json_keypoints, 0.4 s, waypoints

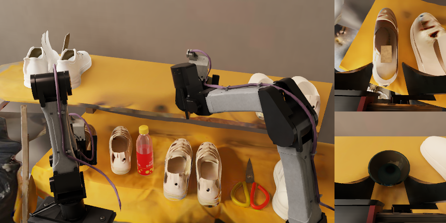R 400 39 283, 98 -4 -18, -4 -100 1, 81. L 275 436 32, 85 23 -48, 27 -96 1, 87. Camera -592 -130 827, 82 23 -52, 27 -96 0
{"right": {"points": [282.2, 43.8, 305.1, 401.9, 89.9, 282.7, 398.3, -11.4, 284.1]}, "left": {"points": [173.2, 407.6, 89.7, 289.2, 384.2, 32.5, 260.1, 487.2, 31.5]}}

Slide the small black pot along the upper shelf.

{"right": {"points": [279.6, 40.6, 305.0, 398.6, 77.8, 282.5, 396.3, -3.3, 282.9]}, "left": {"points": [173.3, 407.8, 90.3, 288.9, 384.9, 32.3, 259.5, 487.8, 31.7]}}
